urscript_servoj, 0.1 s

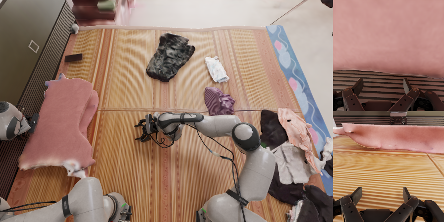R joints -25 78 62 -116 21 168 -119, 435 219 38, -18 89 -42, 98 20 0, 89. L joints -71 -72 106 -97 91 112 96, 394 894 86, -1 30 -95, -100 -8 -2, 89. Camera 75 5 1134, 44 1 -90, 6 -100 2
servoj([-0.4307, 1.3622, 1.0799, -2.0301, 0.3720, 2.9326, -2.0689]) # right
rq_move(1) # right
servoj([-1.2447, -1.2511, 1.8521, -1.6858, 1.5893, 1.9464, 1.6791]) # left
rq_move(1) # left

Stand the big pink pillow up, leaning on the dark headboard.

servoj([-0.4539, 1.3863, 1.0879, -2.0584, 0.3747, 2.9665, -2.0877]) # right
servoj([-1.2572, -1.2484, 1.8328, -1.7282, 1.5010, 1.8871, 1.6319]) # left
